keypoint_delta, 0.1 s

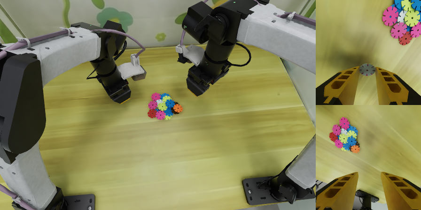R 154 498 313, -1 100 -2, 73 2 68, 46. L -94 579 324, 18 98 -3, 52 -13 -84, 32. Camera 621, 4 90 44, 100 -5 0

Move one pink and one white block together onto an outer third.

R443528510504495477496502497 L421493508482507519469500495
